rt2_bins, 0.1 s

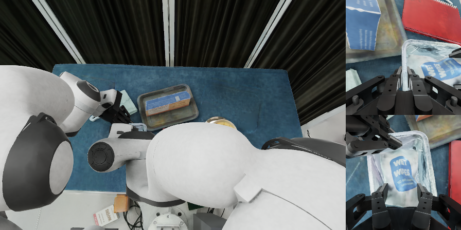R 352 134 62, 28 -2 -96, -7 -100 0, 49. L 452 147 38, -21 -61 -76, -96 -1 27, 7. Camera 178 -24 843, 38 -1 -93, 2 -100 1

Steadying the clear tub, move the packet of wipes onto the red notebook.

0 124 124 141 128 128 128 228 128 128 128 128 128 128 254
